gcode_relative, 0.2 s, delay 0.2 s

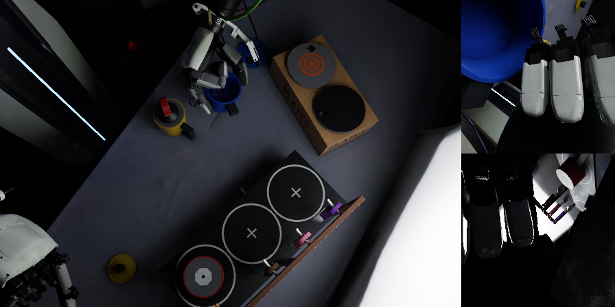R 320 -285 201, 34 5 -94, -93 -14 -34, 90, tips 39 129 72, 43 10 79, 22 74 7, 36 73 -8, 46 74 -26. L 327 206 76, 17 -9 -98, -19 -98 6, 78, tips 45 -119 68, 44 -15 73, 24 -71 8, 36 -69 -6, 50 -67 -21. Camera 542 -80 833, -16 23 -96, 82 58 0

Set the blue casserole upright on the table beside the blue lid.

T1 G91 G1 X0.0 Y0.0 Z0.0 A0.0 B0.0 C0.0 S95.0
T2 G91 G1 X-0.8 Y3.0 Z-6.5 A0.8 B-1.6 C0.2 S34.6
